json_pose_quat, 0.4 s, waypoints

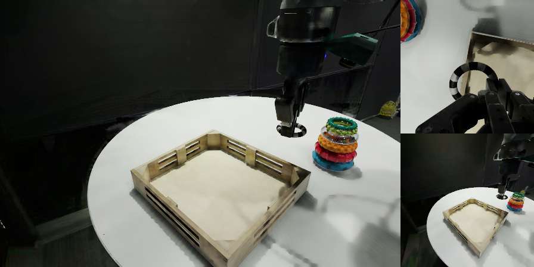R 543 199 154, -1 1 -100, -38 93 1, 11. Camera 281 549 376, 77 -42 -49, -50 -86 -4
{"arm": {"position": [0.543, 0.199, 0.154], "rotation": [0.004, 0.193, -0.981, -0.005], "gripper": 0.011}}

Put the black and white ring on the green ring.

{"arm": {"position": [0.529, 0.077, 0.175], "rotation": [0.002, 0.195, -0.981, 0.001], "gripper": 0.000}}
